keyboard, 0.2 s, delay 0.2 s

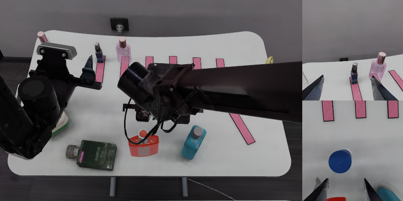R 32 607 282, 4 93 37, 100 -1 -7, 48. L -178 555 402, 20 17 96, 98 -1 -21, 65. Camera 691, 1 89 45, 100 -1 0

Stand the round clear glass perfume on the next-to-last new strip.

-
